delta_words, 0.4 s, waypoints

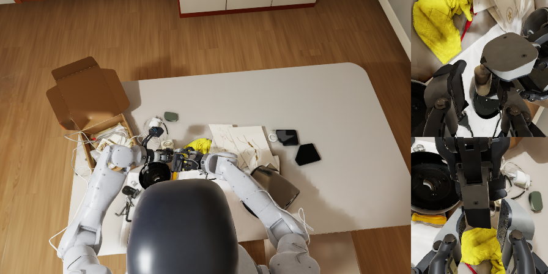R -139 1052 387, -83 45 33, 15 -38 91, 37. L -149 1053 387, 74 64 21, 67 -64 -38, 33. Camera 1225, -2 91 41, 100 2 0

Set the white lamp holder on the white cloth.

R right 41 up 8 near 28 tipnear 3 cw 3 tipright 3 close 37 L left 36 up 13 near 11 tipnear 1 ccw 2 tipleft 3 open 1
